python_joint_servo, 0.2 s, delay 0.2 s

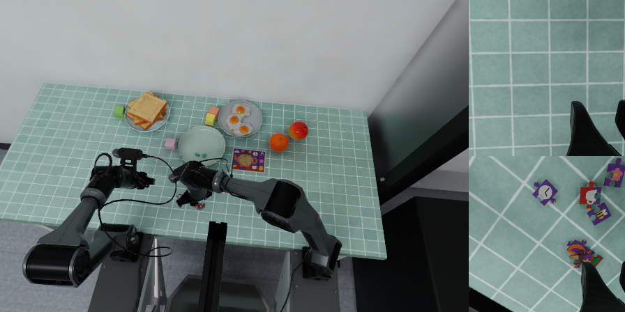R joints 69 122 -92 -2 64 31, 158 93 51, 3 2 -100, 62 -78 0, 25. L joints 2 58 -24 -5 40 7, 192 299 84, 34 0 -94, -2 -100 -1, 29. Camera -153 -37 979, 46 3 -89, 9 -100 2
right.servo_j([1.200, 2.125, -1.603, -0.030, 1.113, 0.535])
right.gripper.move(0.025)
left.servo_j([0.038, 1.019, -0.412, -0.085, 0.694, 0.118])
left.gripper.move(0.029)

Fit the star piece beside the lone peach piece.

right.servo_j([1.244, 2.185, -1.669, -0.014, 1.141, 0.500])
left.servo_j([0.040, 1.036, -0.409, -0.090, 0.676, 0.118])
left.gripper.move(0.030)
